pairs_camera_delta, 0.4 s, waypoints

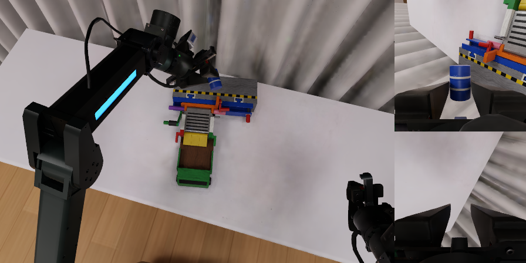R 330 126 558, 17 -36 92, -23 -92 -32, 28. L 37 -142 688, 74 14 66, -67 26 69, 32. Camera 763, 0 -39 -92

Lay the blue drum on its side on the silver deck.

R: position x=+0 y=+0 z=+0 rotation rx=-0.1 ry=+0.0 rz=+0.0 grip=+1 | L: position x=-16 y=+16 z=-9 rotation rx=-24.1 ry=-16.6 rz=-19.4 grip=-32
